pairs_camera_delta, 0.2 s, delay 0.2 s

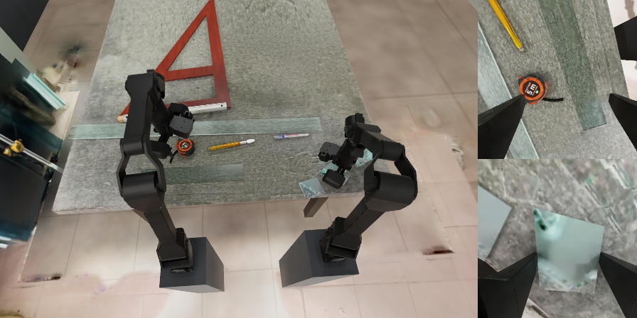R 349 48 918, 2 48 88, 57 -72 38, 64. L -199 -51 819, 15 51 85, -27 84 -46, 86. Camera 848, -2 -48 -88

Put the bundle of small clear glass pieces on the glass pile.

R: position x=+0 y=-3 z=-6 rotation rx=+0.0 ry=-0.1 rz=-0.3 grip=-14 | L: position x=+0 y=+0 z=+0 rotation rx=+0.0 ry=+0.0 rz=+0.0 grip=+1
